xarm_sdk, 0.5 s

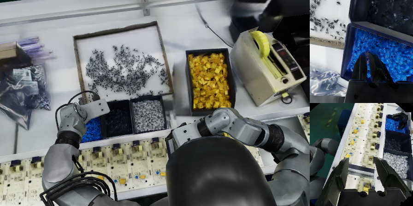R 170 16 180, -18 72 -67, 97 25 0, 49. L 340 282 47, 27 -1 -96, -93 -28 -25, 6. Camera 64 81 798, 37 -5 -93, -13 -99 0
right.set_servo_cartesian([170.1, 16.5, 180.4, 179.8, -48.2, 104.4])
right.set_gripper_position(509)
left.set_servo_cartesian([340.2, 282.0, 47.0, -165.3, -4.9, -74.7])
left.set_gripper_position(67)

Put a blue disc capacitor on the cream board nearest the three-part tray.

right.set_servo_cartesian([170.1, 16.5, 180.5, 179.7, -48.2, 104.4])
right.set_gripper_position(517)
left.set_servo_cartesian([342.5, 285.1, 52.4, -164.4, -5.0, -74.2])
left.set_gripper_position(12)
